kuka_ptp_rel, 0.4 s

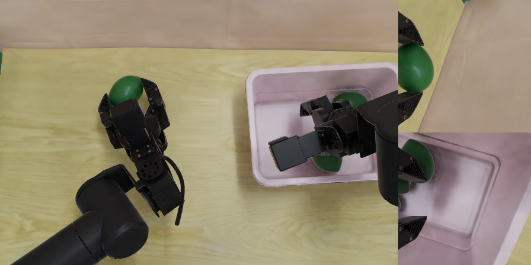R joints -90 -54 117 -134 -13 60 35, 384 -171 77, 22 6 -97, 92 32 23, 54. L joints -14 37 -56 -112 58 0 75, 466 179 76, 83 28 -49, 35 -93 6, 71. Camera 178 50 971, 22 -1 -98, -4 -100 0

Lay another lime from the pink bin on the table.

R: PTP_REL {A1 -10.07, A2 -0.01, A3 12.89, A4 0.19, A5 10.21, A6 -9.15, A7 8.46}
R: GRIP(54.9)
L: PTP_REL {A1 2.24, A2 -0.60, A3 3.44, A4 3.88, A5 -0.19, A6 -0.87, A7 -1.01}
L: GRIP(36.6)
